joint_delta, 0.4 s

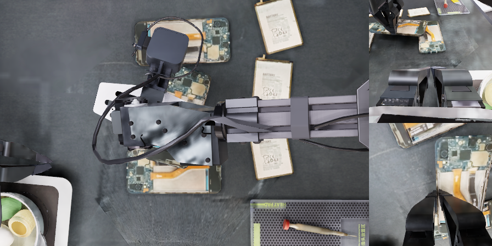R joints 2 38 -19 -9 73 112, 13 41 47, 16 -2 -99, -27 -96 -2, 1. L joints -30 -20 83 -36 -37 20, -68 204 82, -9 -86 -49, -99 11 -1, 0. Camera -26 -17 865, 2 2 -100, 0 -100 -2

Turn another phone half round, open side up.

R475519484514538662499
